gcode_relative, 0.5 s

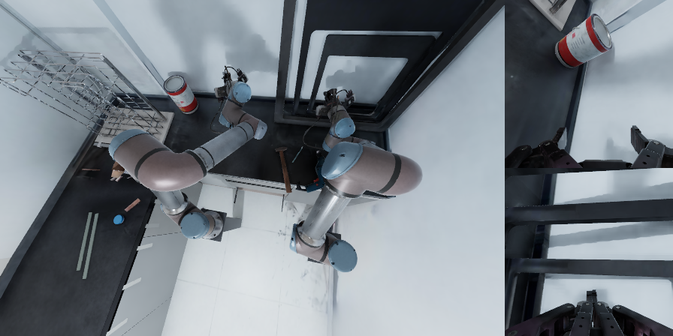R 801 -226 221, 93 19 -31, 31 2 95, 0. L 748 333 269, 62 53 -57, 60 14 79, 87. Camera 81 -5 954, 30 14 -94, 18 -98 -9

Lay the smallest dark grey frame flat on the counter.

T1 G91 G1 X0.0 Y0.0 Z0.0 A0.0 B0.0 C0.0 S0.3
T2 G91 G1 X1.2 Y-8.8 Z5.6 A-1.1 B-1.1 C0.5 S87.4
